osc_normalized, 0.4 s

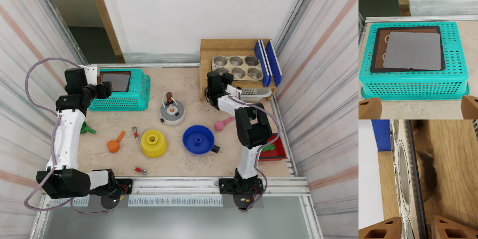R 512 -281 165, 76 -58 -29, -24 16 -96, 22. L 369 322 291, 79 0 -61, 0 -100 0, 63. Camera -168 -28 960, 48 1 -88, 0 -100 -1

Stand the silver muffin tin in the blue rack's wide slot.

[-0.001, -0.004, -0.020, -0.002, 0.014, 0.003, 1.00, 0.000, 0.000, 0.000, 0.000, 0.000, 0.000, -0.33]
